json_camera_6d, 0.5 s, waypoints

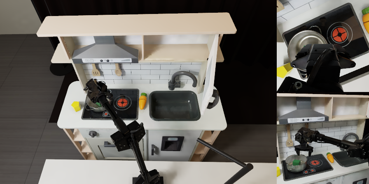R -156 15 933, 18 27 95, 90 34 -27, 49. Camera 831, -4 -62 -79
{"arm": {"position": [-0.156, 0.015, 0.933], "rotation": [0.396, -0.899, 0.187, 0.901, 0.342, -0.267], "gripper": 0.049}}

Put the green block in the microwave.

{"arm": {"position": [-0.193, 0.013, 0.957], "rotation": [0.597, -0.738, 0.315, 0.790, 0.471, -0.392], "gripper": 0.050}}
